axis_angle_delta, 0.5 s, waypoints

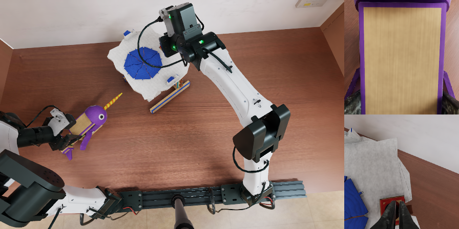R 537 17 255, 70 33 -63, 44 -90 1, 3. L 267 392 102, 31 -48 -82, -82 -58 3, 63. Camera 72 31 786, 32 -2 -95, -7 -100 0

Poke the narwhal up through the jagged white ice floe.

right position: -0.3 -0.2 -3.2; rotation: -0.36 0.93 -0.01 4.6; gripper: 0.2
left position: 0.8 -0.3 1.1; rotation: -0.66 -0.58 0.47 3.2; gripper: 2.2
